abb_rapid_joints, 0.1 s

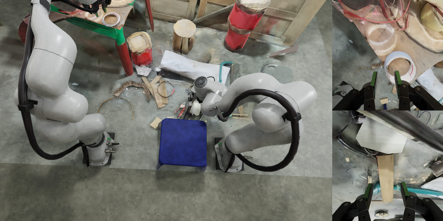R joints 27 -8 9 -165 -29 144 -37, 276 -283 80, 5 -33 -94, 99 16 0, 60. L joints 17 -14 -29 -93 7 92 -48, 506 330 583, 24 20 -95, 64 -77 0, 39. Camera -232 3 1274, 35 0 -94, 4 -100 2
T_ROB_R: MoveAbsJ [26.5,-8.3,9.0,-164.7,-28.6,144.0,-36.9], vmax, fine, tool0;
T_ROB_R: g_MoveTo 60.3;
T_ROB_L: MoveAbsJ [17.4,-14.5,-28.7,-93.0,7.2,91.6,-48.5], vmax, fine, tool0;
T_ROB_L: g_MoveTo 39.0;

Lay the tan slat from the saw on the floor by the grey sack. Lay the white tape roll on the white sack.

T_ROB_R: MoveAbsJ [25.3,-5.3,8.3,-165.2,-30.5,148.9,-36.0], vmax, fine, tool0;
T_ROB_R: g_MoveTo 60.5;
T_ROB_L: MoveAbsJ [17.5,-14.6,-29.2,-93.6,7.6,91.5,-51.4], vmax, fine, tool0;
